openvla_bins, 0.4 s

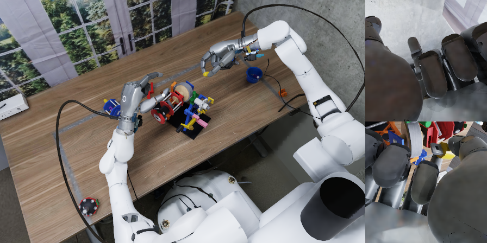R 90 -178 986, -47 86 18, 47 41 -78, 14, tips -54 -143 232, -54 -166 234, -24 -130 145, -1 -129 144, 15 -131 138. L -66 -131 908, 82 -45 34, -39 -89 -24, 41, tips -58 144 223, -59 196 222, -26 152 124, -7 162 127, 13 158 114. Camera 1093, 0 -50 -87

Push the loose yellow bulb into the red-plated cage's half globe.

91 114 102 111 131 100 0 128 128 128 128 128 128 128 128 128 128 128 128 128 128 128 128 128 128 128 128 128 110 128 128 128 128 128 128 128 128 128 128 128 128 128 128 128
